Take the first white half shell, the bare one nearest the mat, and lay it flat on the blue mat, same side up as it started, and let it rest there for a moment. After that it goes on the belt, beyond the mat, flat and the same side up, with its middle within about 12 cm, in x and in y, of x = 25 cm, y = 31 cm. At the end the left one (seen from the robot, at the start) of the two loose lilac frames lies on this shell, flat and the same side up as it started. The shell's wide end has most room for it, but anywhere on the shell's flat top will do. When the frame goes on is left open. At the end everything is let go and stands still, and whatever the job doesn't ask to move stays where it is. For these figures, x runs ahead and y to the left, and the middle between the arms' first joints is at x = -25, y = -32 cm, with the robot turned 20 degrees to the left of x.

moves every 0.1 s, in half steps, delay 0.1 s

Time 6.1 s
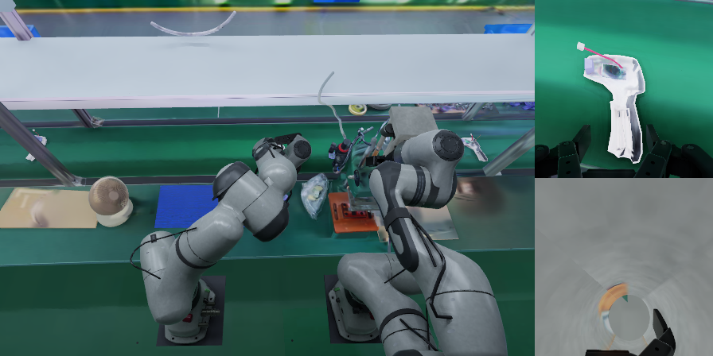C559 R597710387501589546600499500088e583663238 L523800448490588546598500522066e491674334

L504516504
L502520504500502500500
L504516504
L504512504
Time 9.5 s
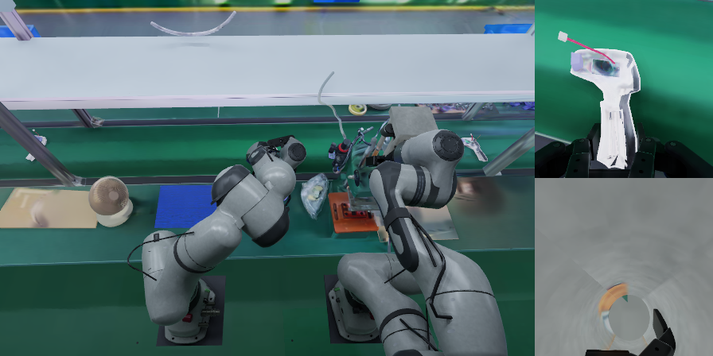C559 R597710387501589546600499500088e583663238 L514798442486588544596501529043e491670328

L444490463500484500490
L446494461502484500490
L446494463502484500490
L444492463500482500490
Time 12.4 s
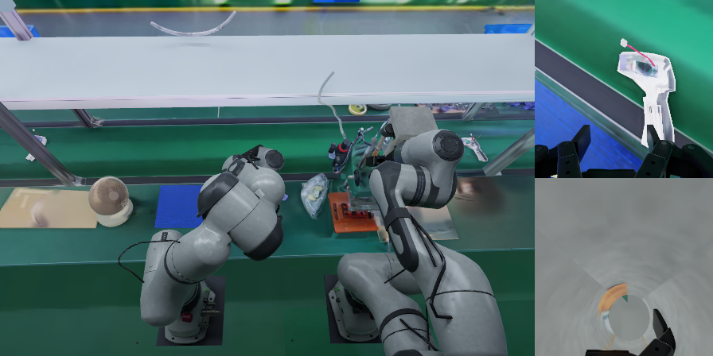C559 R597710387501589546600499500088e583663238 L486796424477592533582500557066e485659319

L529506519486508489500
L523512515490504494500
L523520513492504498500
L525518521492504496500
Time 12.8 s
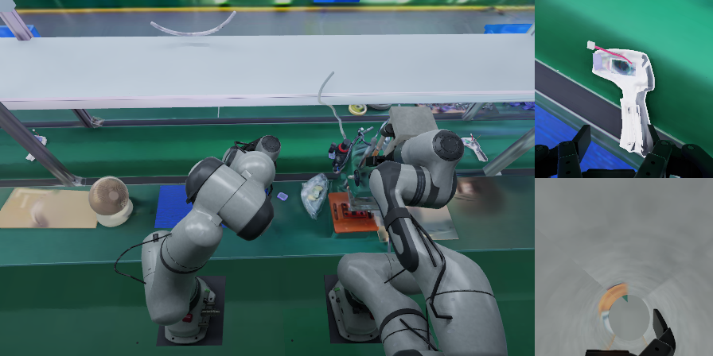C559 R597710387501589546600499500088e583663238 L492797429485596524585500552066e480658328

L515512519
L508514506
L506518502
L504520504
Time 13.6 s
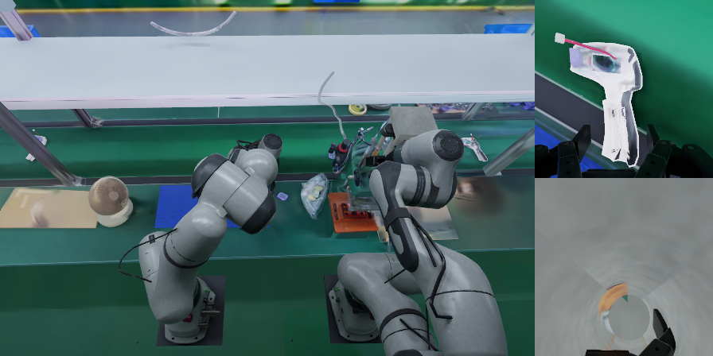C559 R597710387501589546600499500088e583663238 L495803432487597522586500551066e481663333

L502504502
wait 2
L500504502
L500508504
L500508502
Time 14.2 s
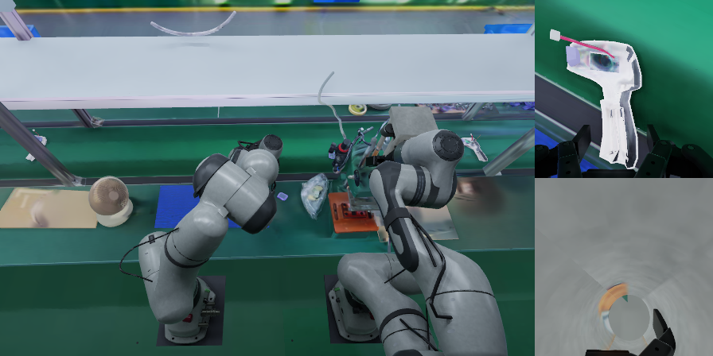C559 R597710387501589546600499500088e583663238 L495804432487597522586500551066e482664334

L502504502
hold
hold
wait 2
L500502500500502500460
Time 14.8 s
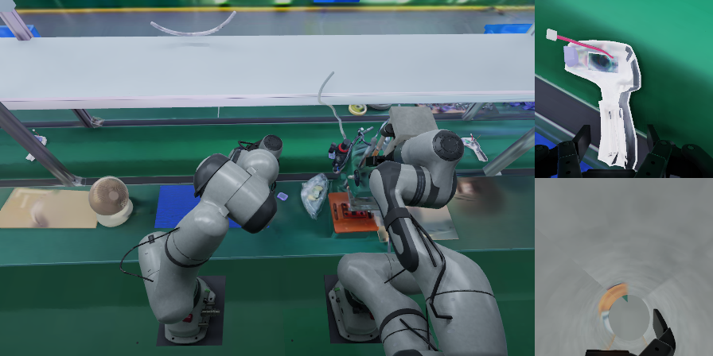C559 R597710387501589546600499500088e583663238 L495804432487597522586500551066e482664334

L500500500500502500460
L500500500500500500460
L500500500500500500460
L500500500500500500460
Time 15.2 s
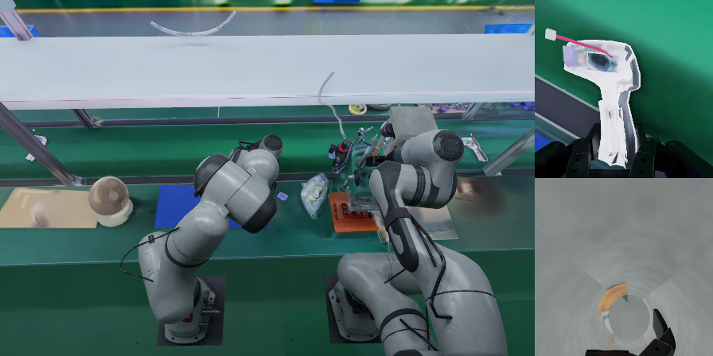C559 R597710387501589546600499500088e583663238 L495804432487597522586500551043e482664334

L500500500500500500460
L500500500500500500460
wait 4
L494476496
L488454491
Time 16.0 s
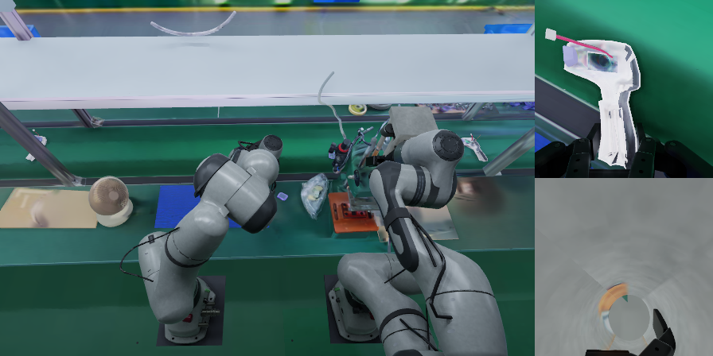C559 R597710387501589546600499500088e583663238 L495804432487597522586500551043e481663334

L469448475500496500490
L454464462502494502490
L444486457504492504490
L450492458506492504490
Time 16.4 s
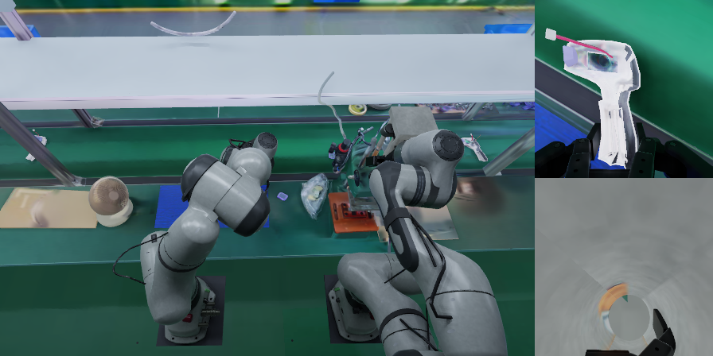C559 R597710387501589546600499500088e583663238 L488796427486596522585500553043e477656329

L450492458506490502490
L448494457506490502490
L446496457504490502490e498486466
L448496459504490504490e500488466
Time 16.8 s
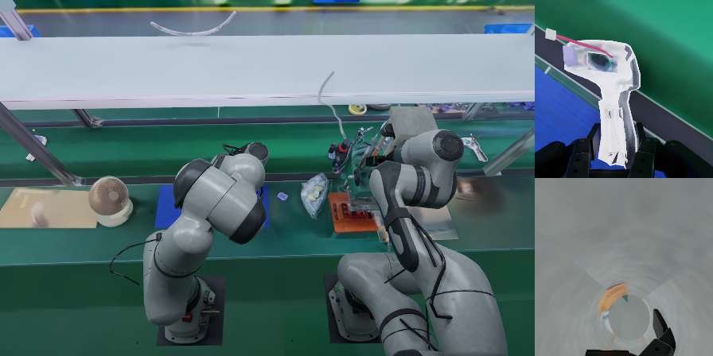C559 R597710387501589546600499500088e583663238 L477795419482595524581500559043e475652323

L450496458502490502490
L448496457502488500490
L446494459500490500490
L450496460500490500490
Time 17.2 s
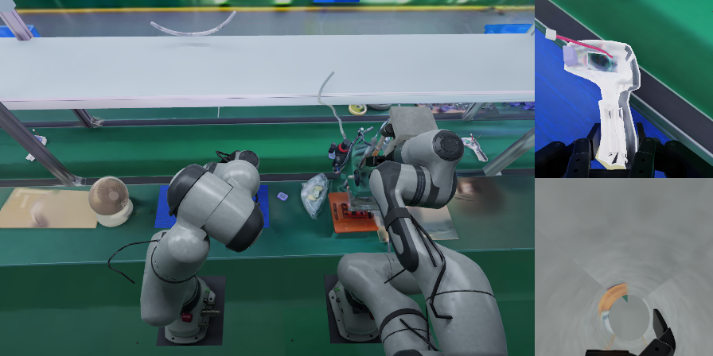C559 R597710387501589546600499500088e583663238 L466795410479595524575500566043e473649318

L452498458502490500490
L450496460502492500490
L448500457500492500490
L454504460500492498490
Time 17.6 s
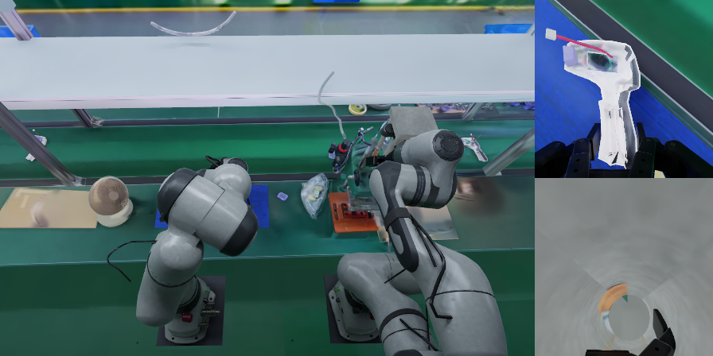C559 R597710387501589546600499500088e583663238 L455795401477595523571500571043e470647314

L471502477
L479510481e502500502
L483516485500498500490e508506508
L477520483
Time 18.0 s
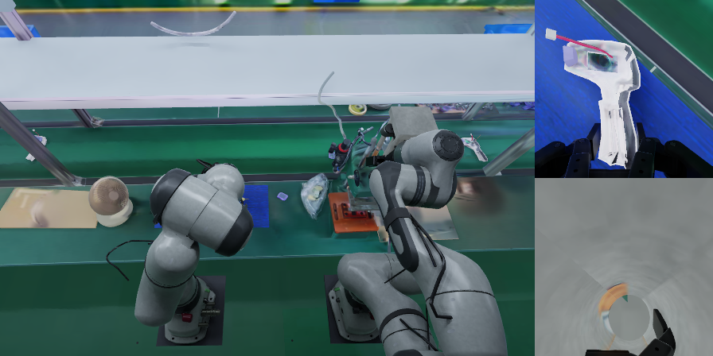C559 R597710387501589546600499500088e583663238 L449797396477595522569500573043e468645314

L483514487
L490514494
L498516498
L500516500
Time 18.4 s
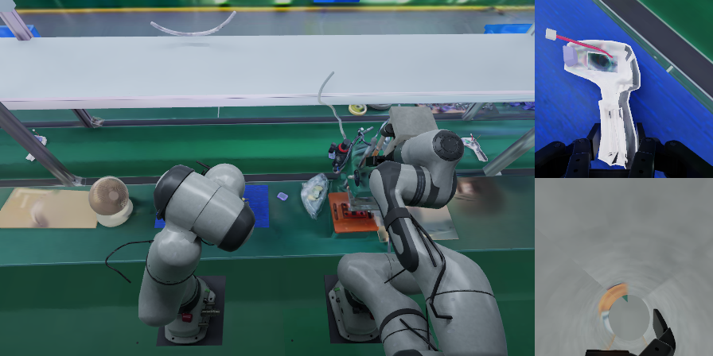C559 R597710387501589546600499500088e583663238 L446800393476595522568500573043e468647317

L498514502
L498514500
L498514500
L500510502
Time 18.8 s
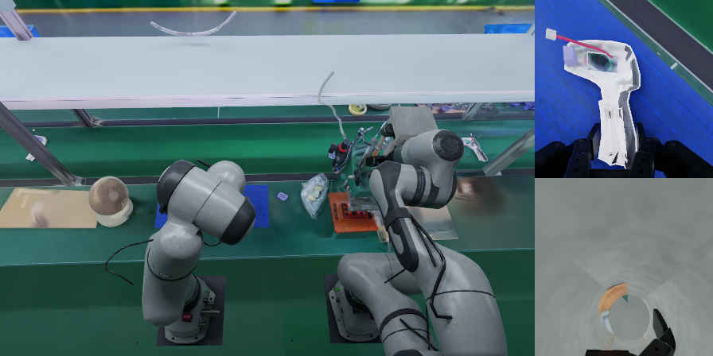C559 R597710387501589546600499500088e583663238 L445803393477595522568500573043e469648320

L500504502
L502502502
hold
hold
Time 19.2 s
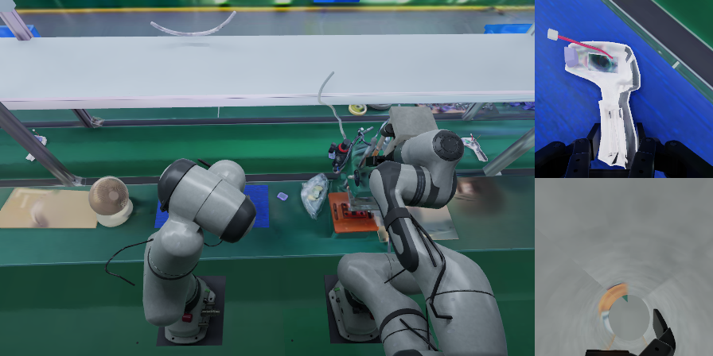C559 R597710387501589546600499500088e583663238 L445804393477595522568500573043e469648321

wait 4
L502500502500500502523
L502498502500500502523
L504478502500500502523
L506458502500498500516
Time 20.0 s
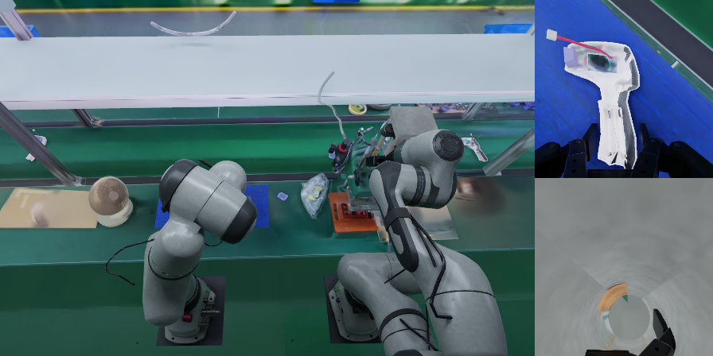C559 R597710387501589546600499500088e583663238 L445804393476595522568500573050e470648321

L530452501496498498506
L548458502496498496500
L562472509496496496500
L564484509494494494500
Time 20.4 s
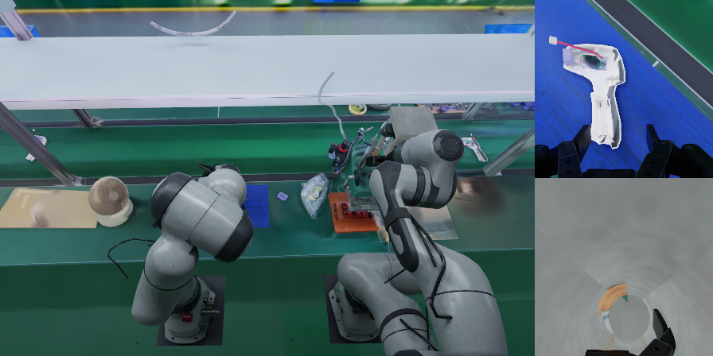C559 R597710387501589546600499500088e583663238 L453795394478595521567500574066e468645310

L564494509492494494500
L568498511492494494500
L570502507492494492500
L568500509492494492500
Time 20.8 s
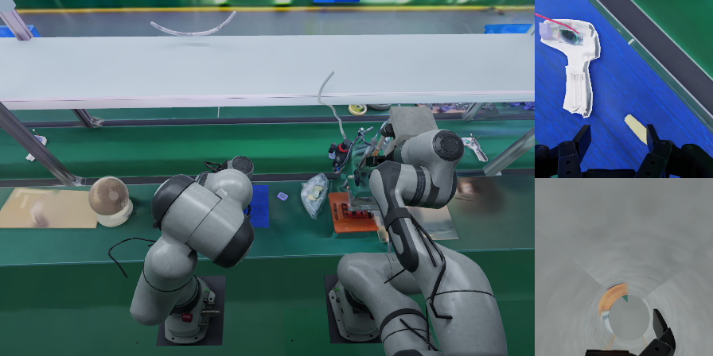C559 R597710387501589546600499500088e583663238 L467793396481597516565500576066e469645309

L568500511492492492500e518512507
L572500509492492492500e522514505
L570502509492494492500
L568502509492494492500
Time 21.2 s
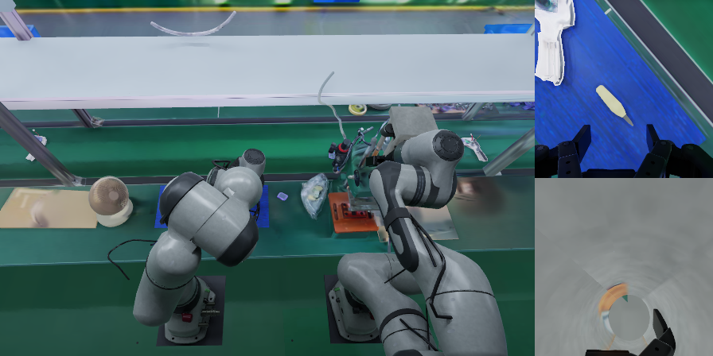C559 R597710387501589546600499500088e583663238 L481793398487599510561500579066e472647311

L565500513492494492500
L567500513494494492500
L572502509494492492500
L568502509494494492500
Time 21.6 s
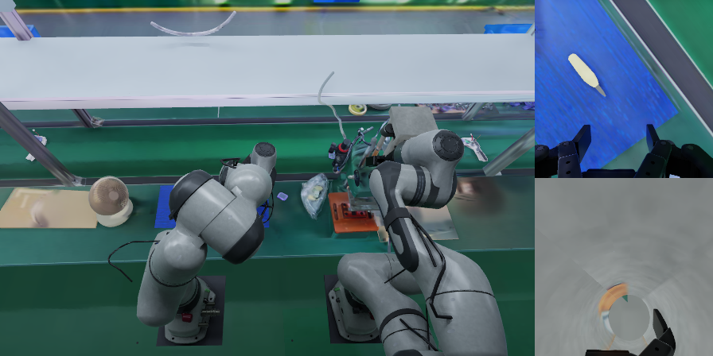C559 R597710387501589546600499500088e583663238 L495793400493600505557500582066e475650313

L540502508496496496500
L534502508496496498500e522516499
L536502504496496496500e522516499
L548498506
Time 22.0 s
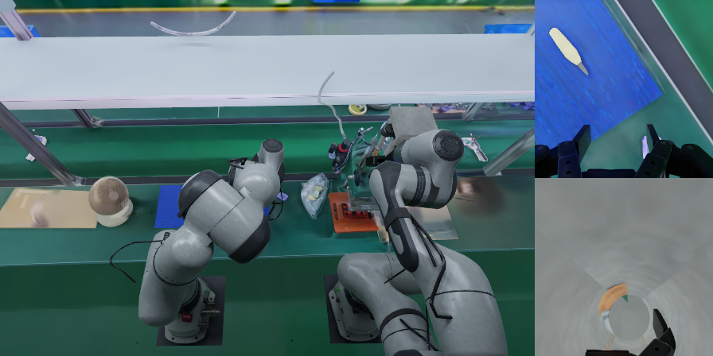C559 R597710387501589546600499500088e583663238 L505793401497600502554500584066e478652314

L526500503
L518500503498498498500
L520500503
L524500505
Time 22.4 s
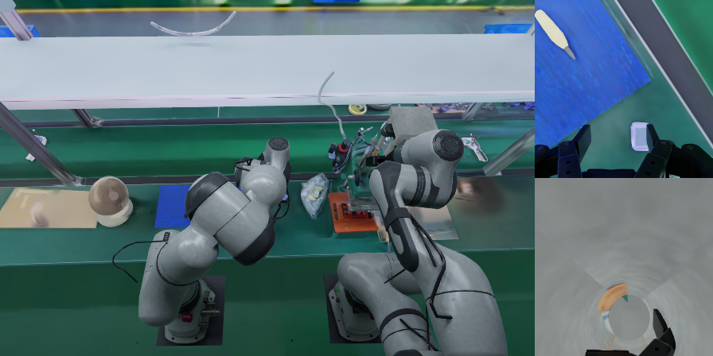C559 R597710387501589546600499500088e583663238 L510793402498600501554500584066e481654314

L518502503498498500500
L516502503
L514500503
L516500503498500498500
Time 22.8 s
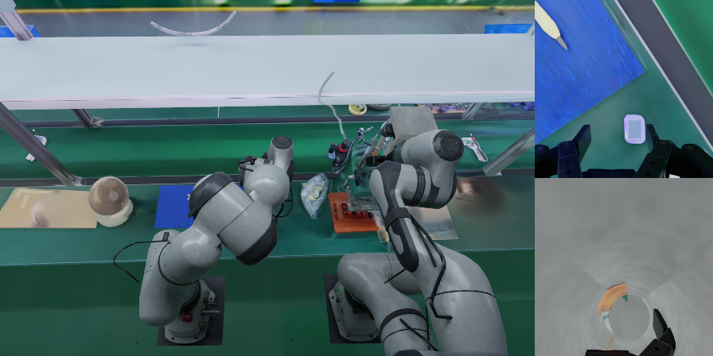C559 R597710387501589546600499500088e583663238 L514793403499600500553500585066e483656315

L514500501
L508500502
hold
hold
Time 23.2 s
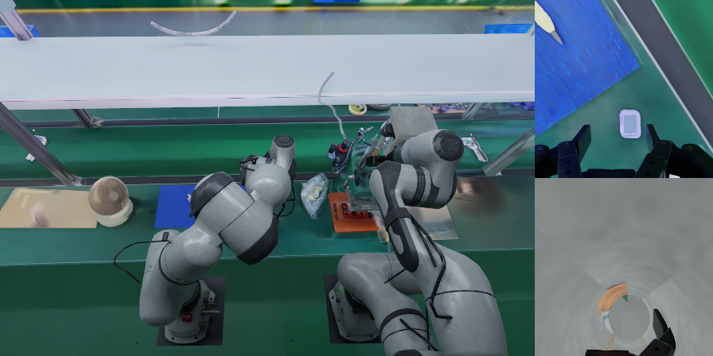C559 R597710387501589546600499500088e583663238 L516793403500600500553500585066e483656315

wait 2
L512516505500496500500
L520530509
L520536511500496500500
L514520509
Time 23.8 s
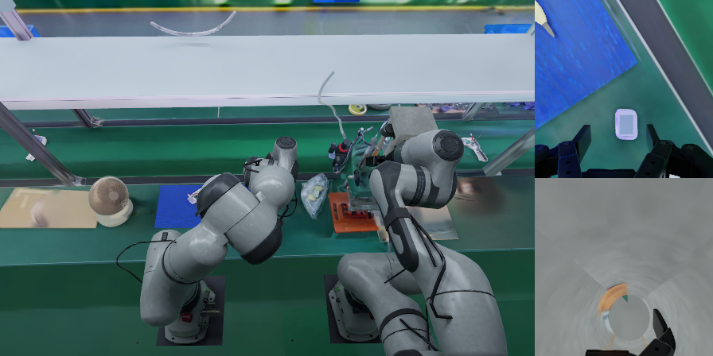C559 R597710387501589546600499500088e583663238 L518797404499600499551501586066e486659316

L506512504
L504514500
L502520500
L502516504
